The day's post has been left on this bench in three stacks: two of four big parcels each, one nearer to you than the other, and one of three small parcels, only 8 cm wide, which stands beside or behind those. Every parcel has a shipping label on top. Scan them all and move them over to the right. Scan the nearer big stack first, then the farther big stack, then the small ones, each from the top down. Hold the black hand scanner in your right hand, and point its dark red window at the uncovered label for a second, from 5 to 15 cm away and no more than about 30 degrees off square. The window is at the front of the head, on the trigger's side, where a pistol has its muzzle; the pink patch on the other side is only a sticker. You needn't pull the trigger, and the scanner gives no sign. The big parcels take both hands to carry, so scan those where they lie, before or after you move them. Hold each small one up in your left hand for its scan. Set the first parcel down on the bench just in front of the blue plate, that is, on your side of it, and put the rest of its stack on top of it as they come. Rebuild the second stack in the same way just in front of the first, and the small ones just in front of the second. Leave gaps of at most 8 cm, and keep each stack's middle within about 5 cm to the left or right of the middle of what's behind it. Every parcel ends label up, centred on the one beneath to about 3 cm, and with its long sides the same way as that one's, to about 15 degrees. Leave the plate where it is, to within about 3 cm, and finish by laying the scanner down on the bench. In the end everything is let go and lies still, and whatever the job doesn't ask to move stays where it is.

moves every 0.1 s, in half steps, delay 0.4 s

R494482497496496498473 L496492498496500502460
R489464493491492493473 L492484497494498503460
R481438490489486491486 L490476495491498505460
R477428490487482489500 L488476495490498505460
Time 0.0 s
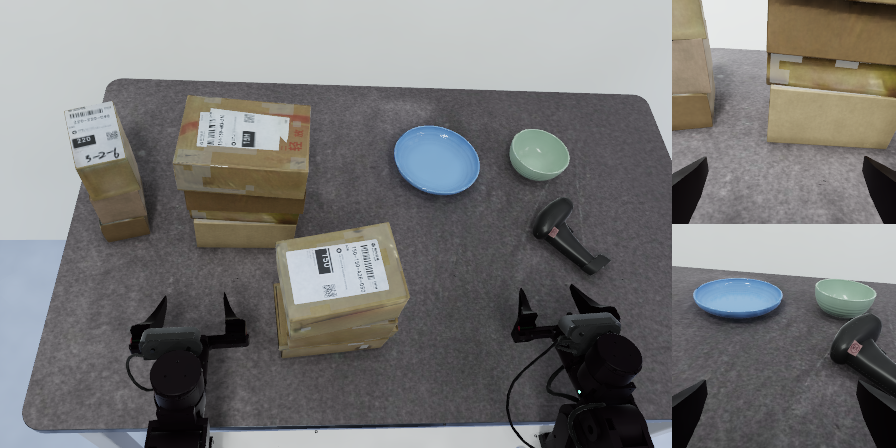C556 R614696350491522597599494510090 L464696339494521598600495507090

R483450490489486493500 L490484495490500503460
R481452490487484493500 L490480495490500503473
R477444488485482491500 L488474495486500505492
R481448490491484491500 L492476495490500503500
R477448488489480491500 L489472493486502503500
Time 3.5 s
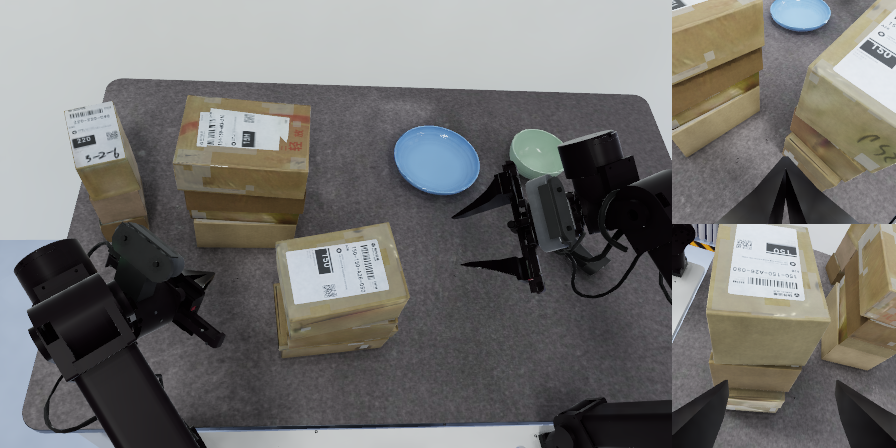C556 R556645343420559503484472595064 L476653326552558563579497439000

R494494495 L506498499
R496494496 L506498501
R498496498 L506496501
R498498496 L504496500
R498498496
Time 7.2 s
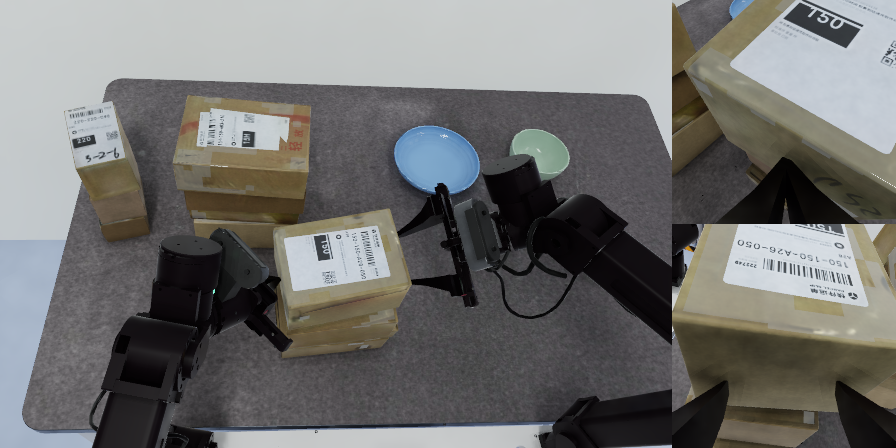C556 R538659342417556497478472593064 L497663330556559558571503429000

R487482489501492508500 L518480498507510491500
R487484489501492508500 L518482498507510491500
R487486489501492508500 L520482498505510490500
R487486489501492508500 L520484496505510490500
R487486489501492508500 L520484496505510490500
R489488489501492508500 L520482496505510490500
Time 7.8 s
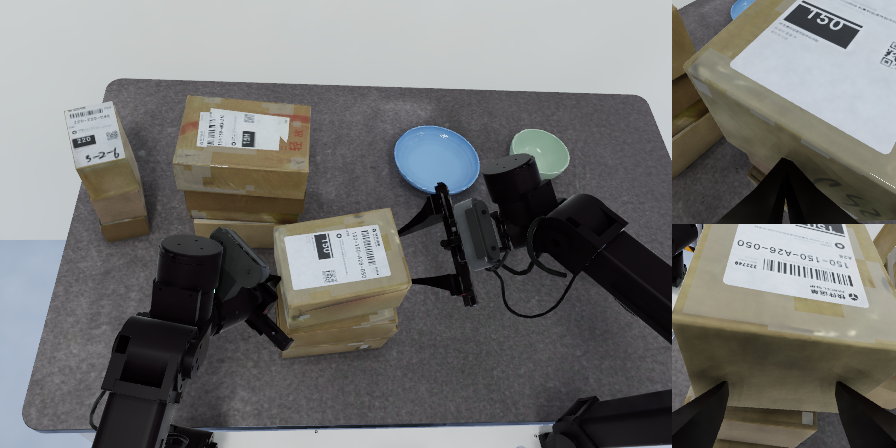C556 R538659342417556497478472593064 L497663330556558559571503429000

R489486489501492508500 L520484498505510490500
R487486489501492508500 L520484496505510492500
R487486489501492508500 L520484496505512492500
R489488489501492508500 L518484498505512490500
R487488489501492508500 L520484496505512490500
R489488487501492508500 L520484496505510492500
R489488487499492508500 L520484496505510492500
R487488489501492508500 L520484496505510492500
R487486489501492508500 L518484496505510490500
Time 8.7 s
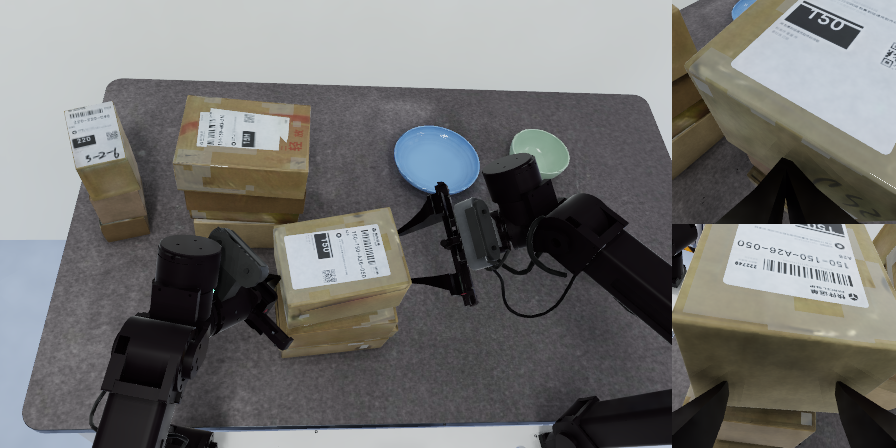C556 R538659342417556497478472593064 L497663330556558559571503430000

R489488489499492508500 L518482496505510490500
R497484490499490508500 L528478502505510490500
R507480493499490508500 L537474509507508491500
R516476499499490508500 L549468518507508493500
R522474500497488510500 L556464525507508493500
R534470507497488510500 L567462534507510491500
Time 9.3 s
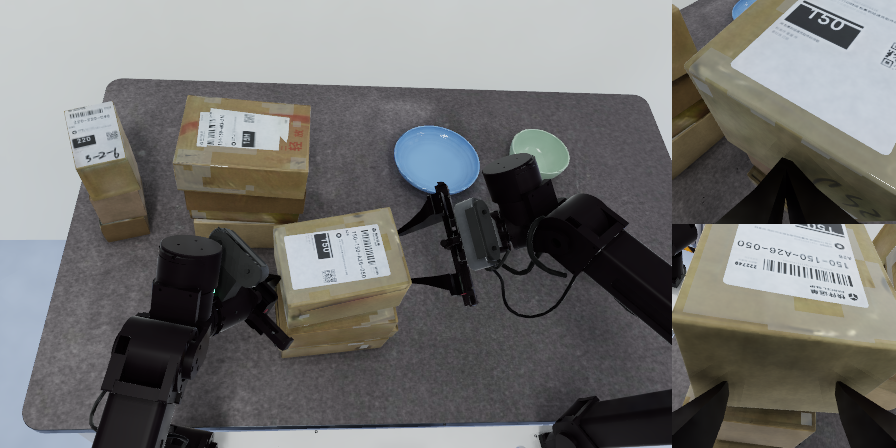C556 R538659342417556497478471593064 L497663330556558559571503430000

R543468510497490510500 L577458539507512491500
R524472498497490510500 L560464527507510491500
R524474500495490510500 L560466527507512491500
R534472507495492510500 L571464534505514490500
R537474507495494512500 L575464537507516491500
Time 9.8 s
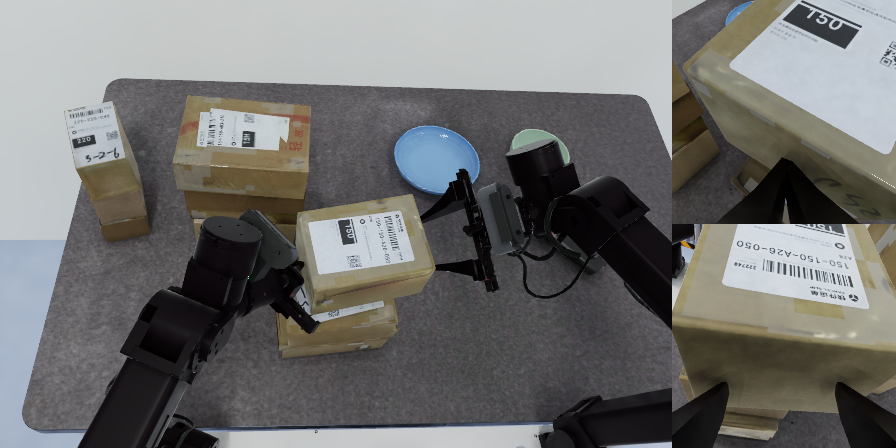C556 R547656347417556498479472593064 L506660336556559558570504429000

R537476507495494512500 L575468537507516491500
R539476514493496511500 L579468541507518491500
R541478516493498511500 L580470545505518492500
R541484516493498511500 L580476543505520492500
R541488516493500511500 L581482541505522492500
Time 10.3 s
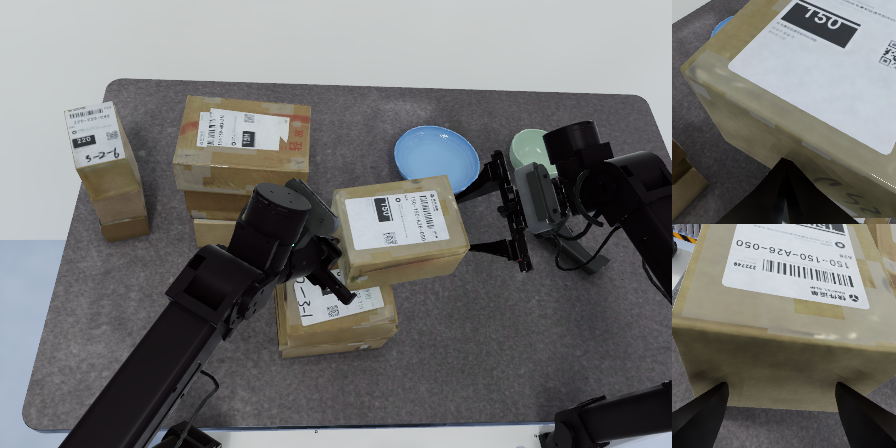C556 R557653353418558501481472594064 L516657343558560555567503426000

R539492516493500511500 L581484539505524492500
R536496519495502512500 L581490541505524492500
R534502521495502512500 L579496541505524492500
R532504523493502509500 L577498539505524492500
R532510523493502509500 L577504537505524492500
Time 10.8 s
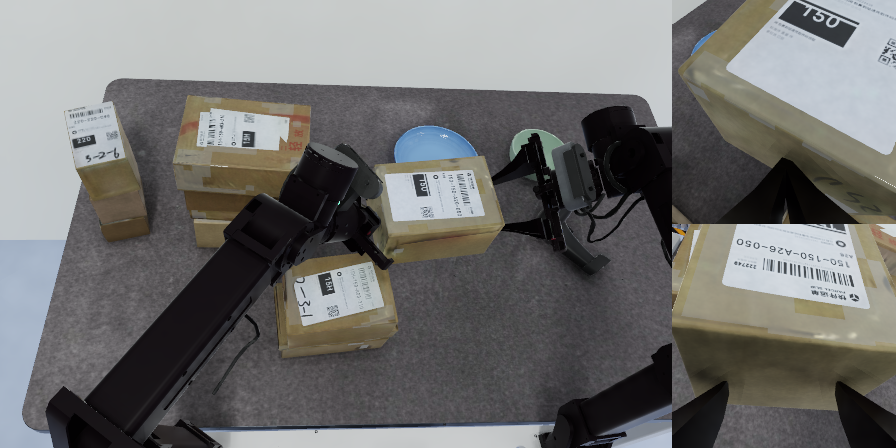C556 R573652363420559506486472595064 L531657355562562548560502420000

R530518525493504509500 L577510537503524494500
R528522525493504509500 L575512535503524494500
R524528526493502507500 L569520532503522494500
R524534526493500507500 L568526530503522494500
R524538528493500507500 L570528530501522492500
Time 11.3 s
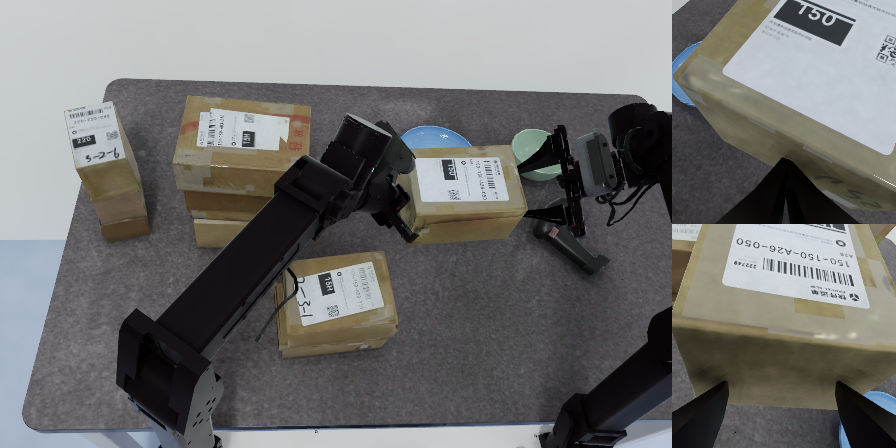C556 R586657373421561511492472596064 L544661368566564541551502414000

R520542528493500505500 L566530528501522492500
R516546528493500505500 L562534528503520494500
R514548525493500505500 L560536527503518494500
R512552523493498505500 L556540523503516492500
R508554523491498505500 L554542521503516492500
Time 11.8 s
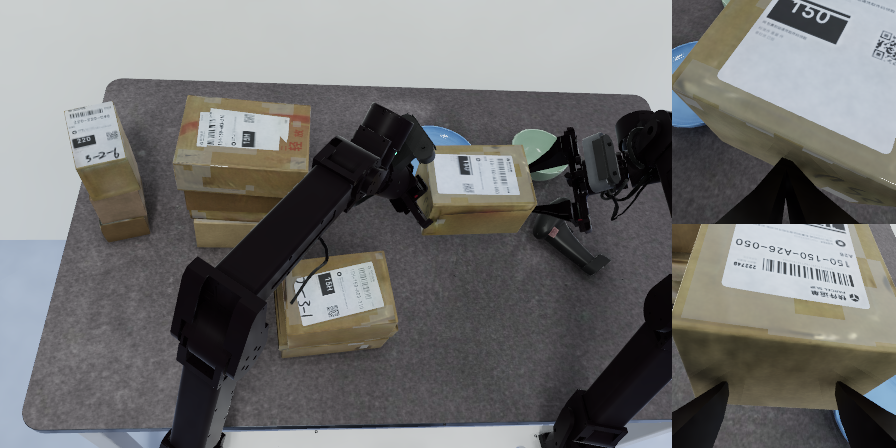C556 R595666381422561513496474597064 L553670378567566534545501411000

R506556523491496507500 L552542523503516492500
R504556520491496507500 L548544520503514492500
R502560518491496507500 L547546516503512492500
R498560518493496505500 L545546516503510492500
R497562516493494505500 L543548514503510492500
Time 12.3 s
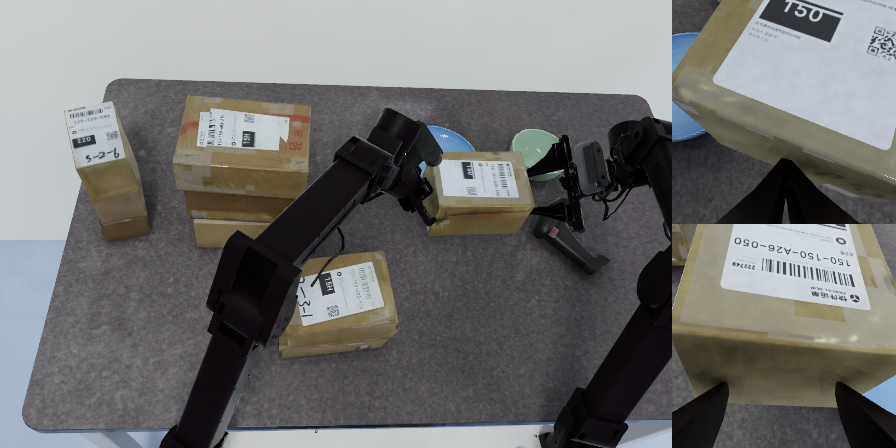C556 R603681391424563513497476597064 L560685387567569528539500408000

R495564514491494507500 L539552514503510492500
R495560508491496507500 L535548509503510492500
R492558501491496507500 L532548505503508492500
R490556497491496507500 L526548500503508492500
R489548489489498507500 L522544496503506494500
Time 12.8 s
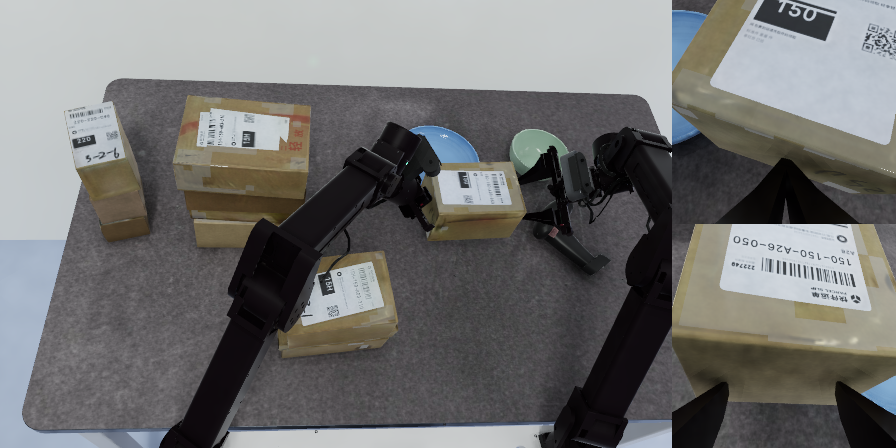C556 R606696398424564511494477597064 L564699393567570526538499407000

R487536483489500507500 L519534494502506496500
R487524483490500505500 L519524494502506496500
R487524485490500505500 L518524496502506496500
R491518485490500505500 L510522497502506496500
R495512484490500505500 L500524496
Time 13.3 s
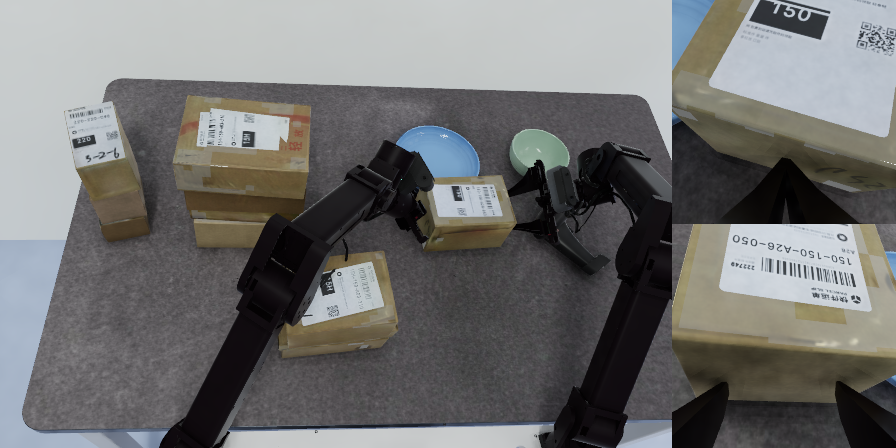C556 R608711402424564509492478597064 L565713395567570525536498407000

R503508484490500503500 L488522497
R513506485490500501500 L478520496
R523494486490500501500 L468508495497498506500
R529482485488500501500 L460494500499496508500
R538466483488500499500 L453474508501494510500
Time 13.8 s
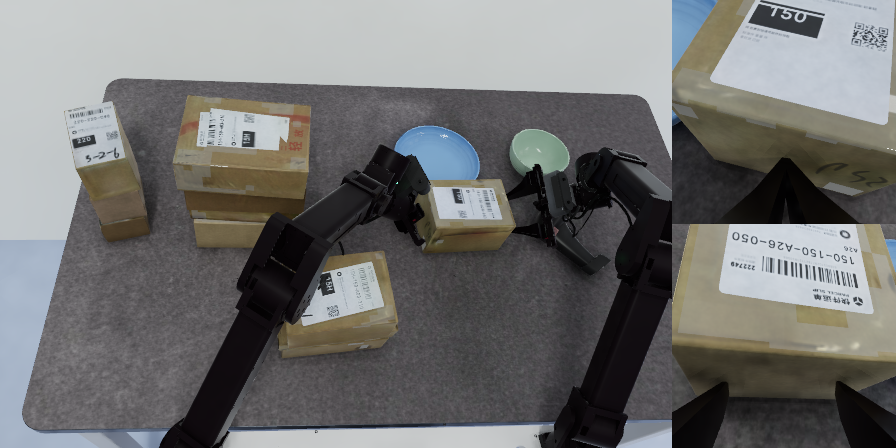C556 R609714402424565510493477597064 L566715395571566524533498406000

R540460479486500497500 L447466509499492510500
R528478476486500497500 L461486507499492510500
R516504473486500497500 L473508508499492510500
R510516477486500497500 L481524506497494512500
R510516479486500497500 L481526506497494512500
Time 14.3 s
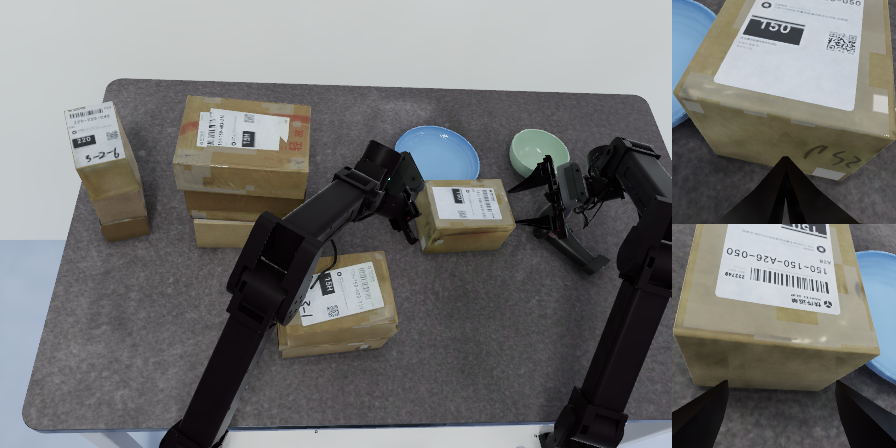C556 R612707404423563510492475597064 L562709393573564521530497405000

R510514481488500495500 L481526506499494512500
R510514481488500495500 L481526506499492512500
R511514485490500495500 L485522507499494510500
R507508489494500497500 L490514505499496506500
R505506494 L494506503
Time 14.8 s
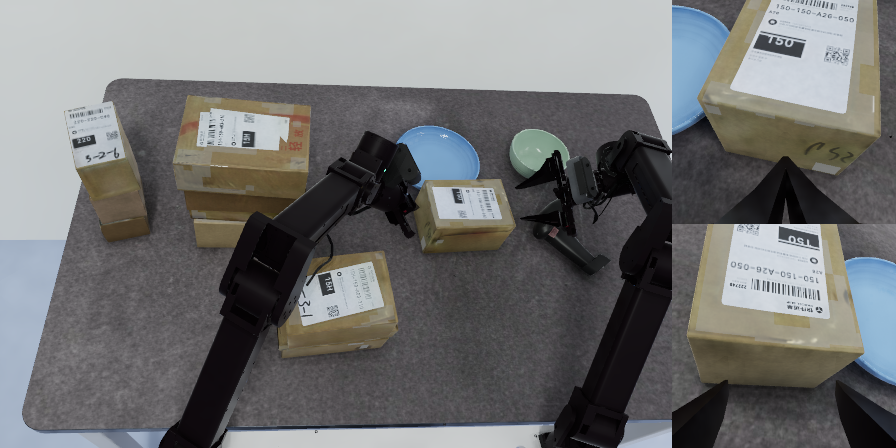C556 R614704403423563509493477597064 L560706393573564522530497405000

L496500504
hold
hold
hold
R506498499496504498508 L500478500500500500540
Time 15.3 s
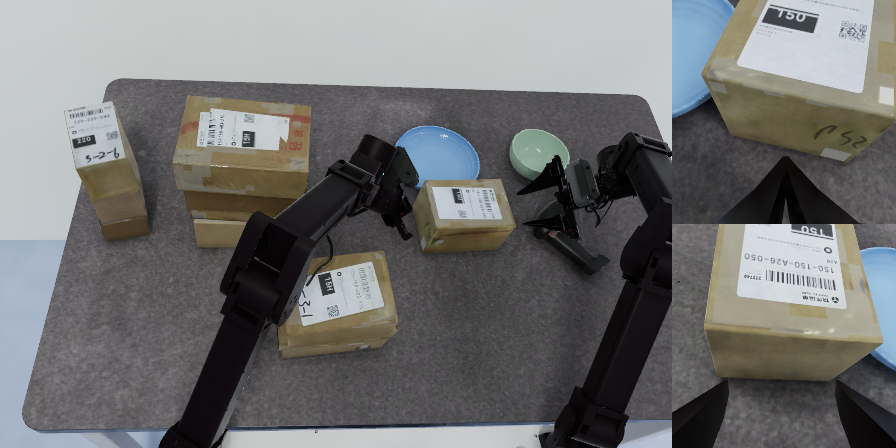C556 R615706401424565507492481598064 L558709394570568523533498406000

R512496497495506493508 L500454500500500502540
R518492496493510489505 L498430498502500504540
R520486496491512487500 L497420494501500506533
R516488497493512489500 L497440492499500506519
R518490496493512489500 L491446485497502506507
R520490496493514489500 L486442481497504506500
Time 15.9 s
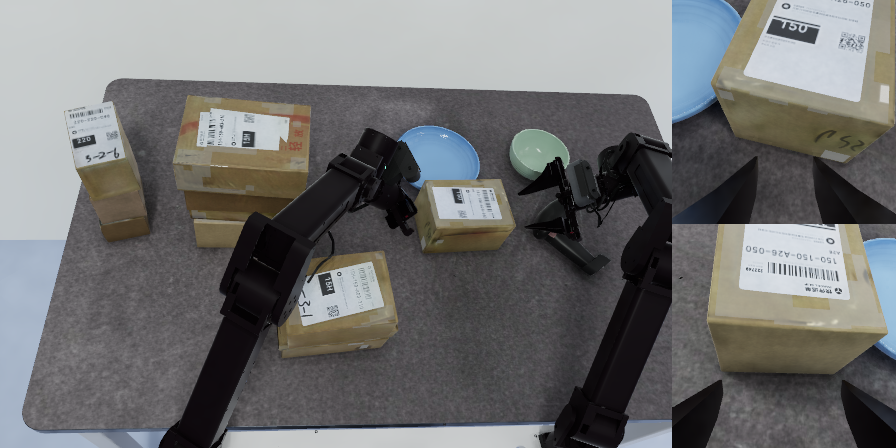C556 R617707400426567506494484598072 L558704394569569524533499406038

R520490498493514489500 L488436481499504506500
R520492498493514487500 L482434478501504506500
R520492498493514487500 L474438474501506506500
R520490498493514487500 L470440471499506506500
R520492498493514487500 L465442469499508506500
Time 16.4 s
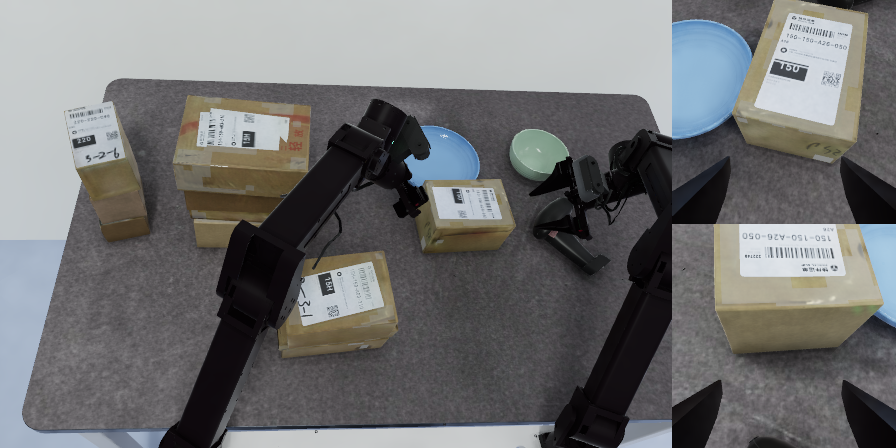C556 R621705399432573507500490600072 L556690393566571523533500406064

R520492498495516488500 L459448462499510506500
R520492498495516488500 L458448458500512504500
R514492501497510492500 L474464472500508500500
R512494501497510494500 L471470467500510500500
R514494499495512491500 L462472458498512502500
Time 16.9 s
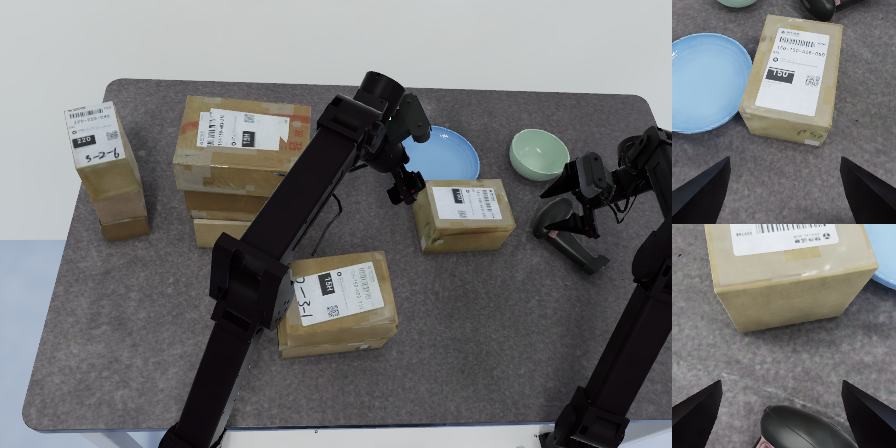C556 R626704398441580509511497599072 L549673387564574522528504404064

R518492498495514490500 L450462451500514502500
R512492499499510492500 L469474465500510500500
R512492499497510492500 L469484463498510498500
R516496499495512490500 L458488454498512500500
R518494500495514488500 L446476449500514498500
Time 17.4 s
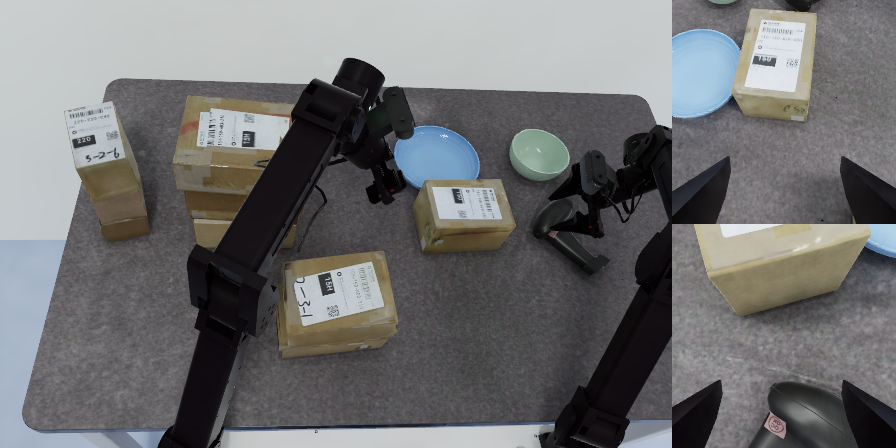C556 R630703397448585509519501598072 L539664380563575518521506403064

R512492501499510492500 L469480465500512498500
R512492503499510492500 L469490463498512496500
R514494501497512490500 L458498452498512496500
R518494502497514488500 L445490445498512496500
R512492503501510492500 L469488463500510496500
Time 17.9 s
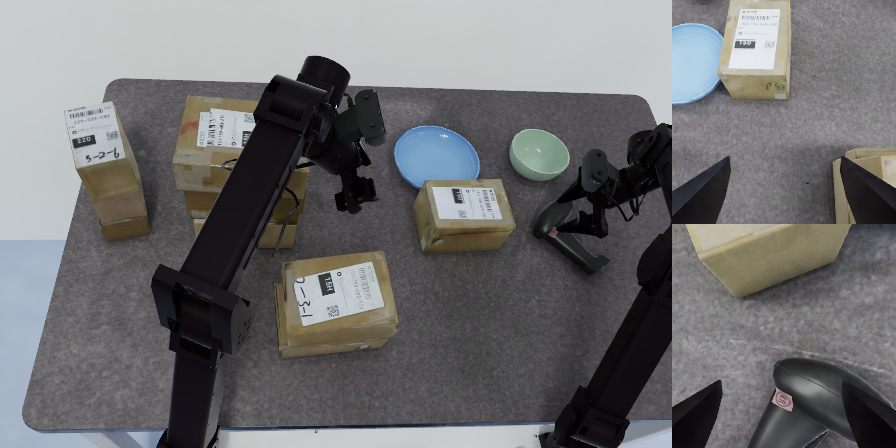C556 R633703396455589508527504596072 L529660372564576515515507401064

R510492503499510492500 L469498461499510494500
R514494501497512490500 L458506452499510494500
R516494499497514488500 L445500447501510492500
R508494501499510492500 L469496463501508494500
R508494503499510492500 L473504461499506492500
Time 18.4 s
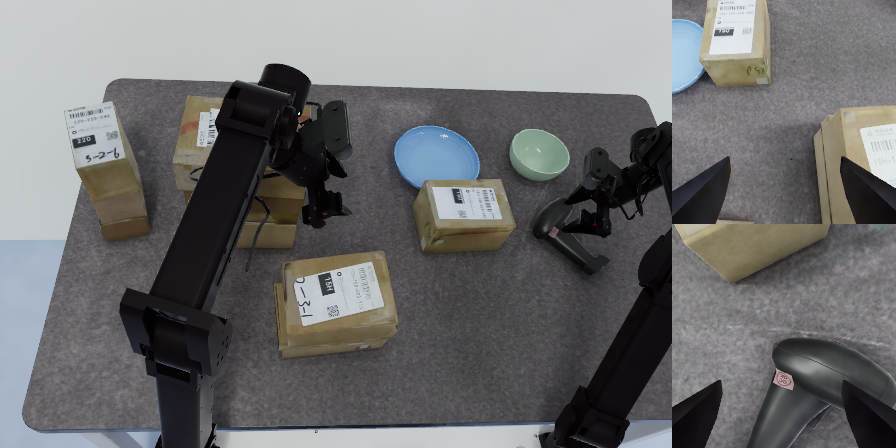C556 R636703395462592508535506594072 L519658364565575511508507401064

R512498503497512490500 L462512452499506490500
R514496501497514488500 L450510449501506488500
R514496501497514488500 L452512448503506486500
R516496501497516486500 L455518446501504486500
R514498503497514486500 L460518452503502486500
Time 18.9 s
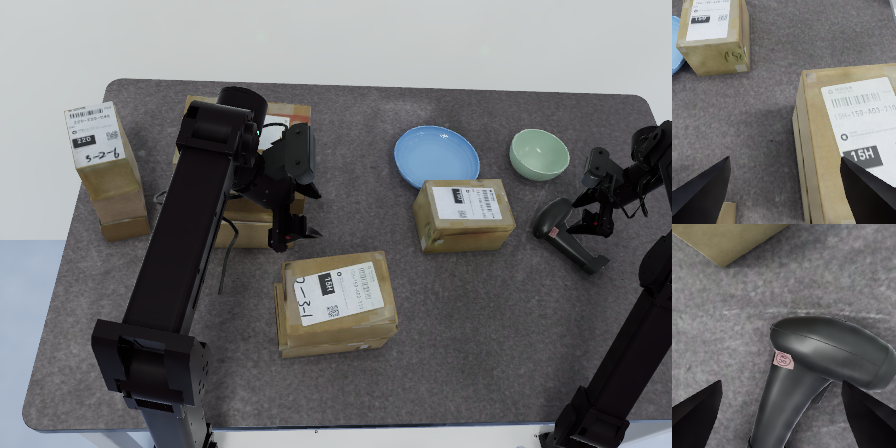C556 R639703394470595507544508590072 L508661354568573507503506400064

R514498503499514486500 L464520453503498484500
R516498503497516486500 L462526452506496482500
R516498503499514488500 L470520457505496484500
R514498503499514486500 L473522461505494484500
R512502501497514486500 L475524462507492485500
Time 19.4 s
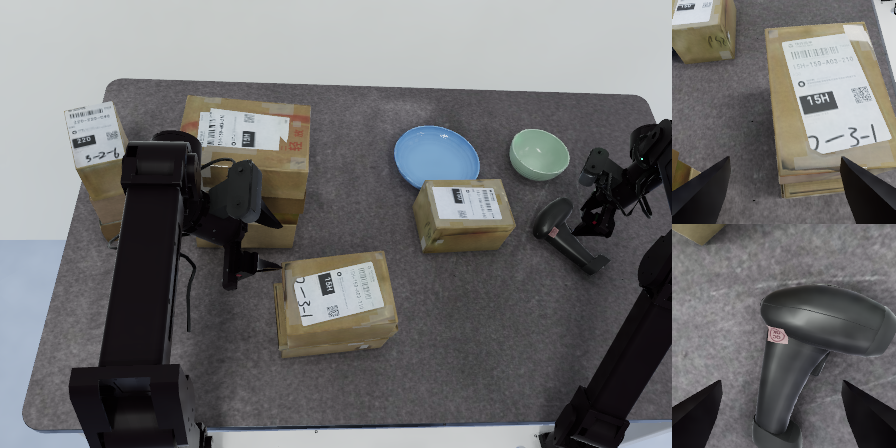C556 R643703393481598504554507584072 L495667343573567508504508400064

R512500503499514488500 L477524466505492486500
R510498505501510492500 L488510477505496488500
R508500505501508492500 L494508479505496490500
R506500505501506492500 L496508482503494490500
R506500505501506494500 L495508484503494490500
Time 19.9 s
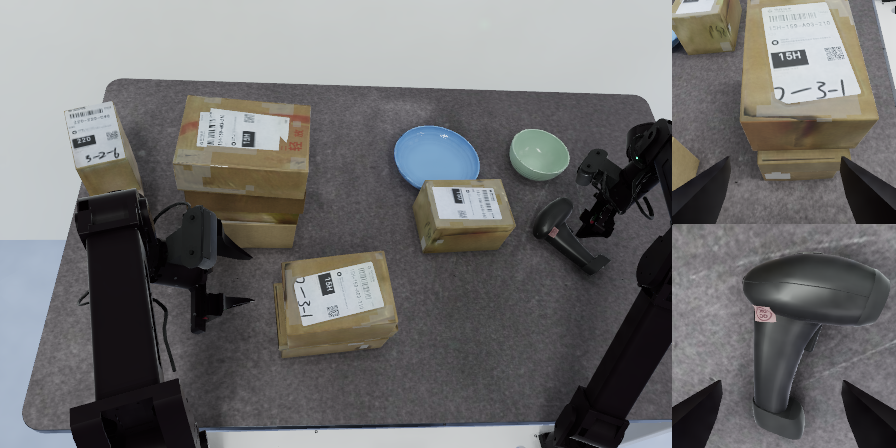C556 R647704392491600501563505577072 L486675334578560517511512401064

R503500506502504496500 L497504486503494490500
R503500506502504496500 L499502486503494492500
R503502506503504494500 L499502488501496492500
R503502506503504494500 L499502488501496492500
R503502506502504496500 L499502488501496492500
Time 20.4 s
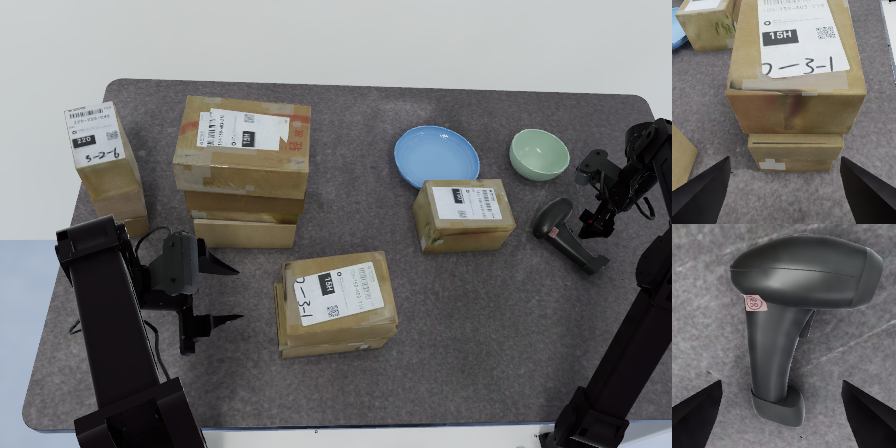C556 R649704391496600499567503574072 L482679331580556522516515403064

R501500506 L503498488501496492500
R501498506 L505494492499498494500
R501498506 L507492495499498494500
R501498506 L507492495499498494500
R501500506 L509492495499498494500
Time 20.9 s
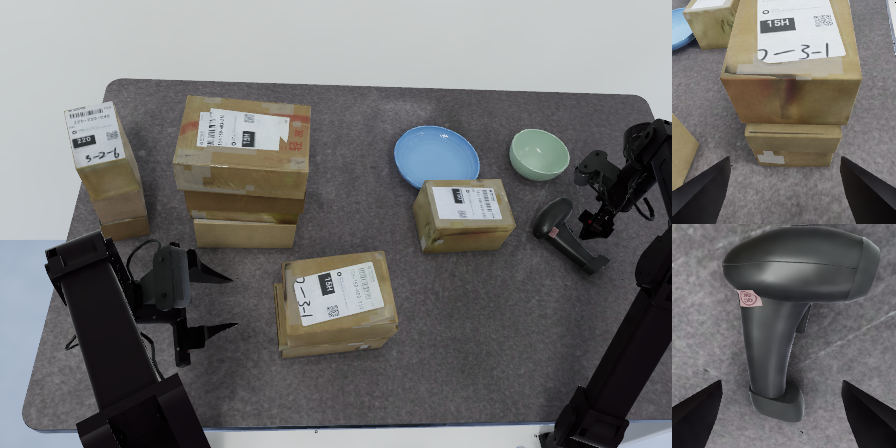C556 R649705391499600498569502572072 L480682329581553526520517404064

R499500506 L508492497
R500498504 L506494497
L504496498
L502498498
hold
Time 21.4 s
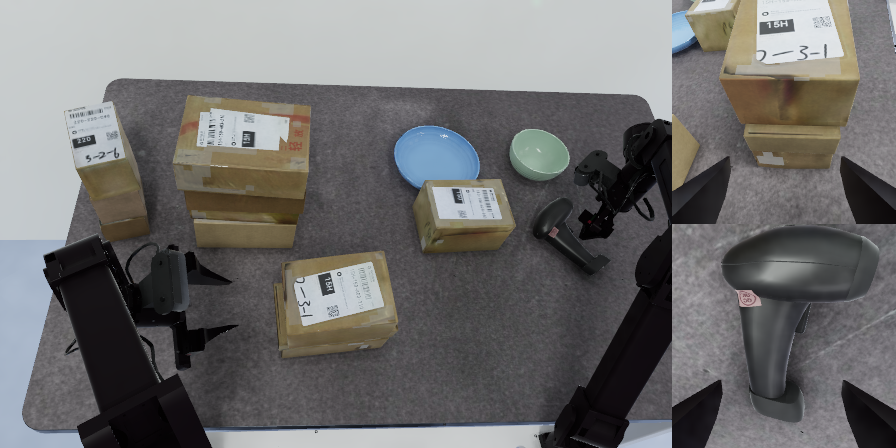C556 R649705391499600499570502572072 L481681328581552527521518404064

hold
R495504491500506498500
R488512481500510498500
R489538483500508500500
R495556491
R498556498502504500500
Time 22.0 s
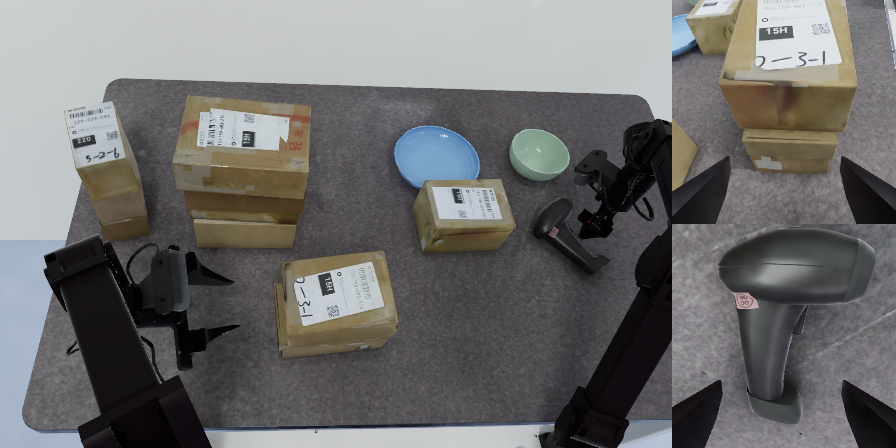C556 R649705391499600499570501571072 L481681328582551527521517404064

R500546502
R500538504
R500532504
R500530502
R498526500
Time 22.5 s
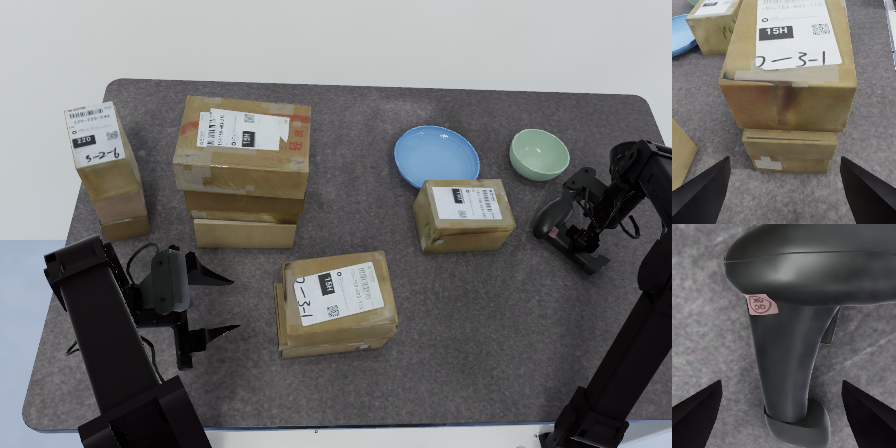C556 R648714387500600499573501568072 L481681328582551527521517404064

R498524500
R498522500
R498522500
R498522498
R498518498
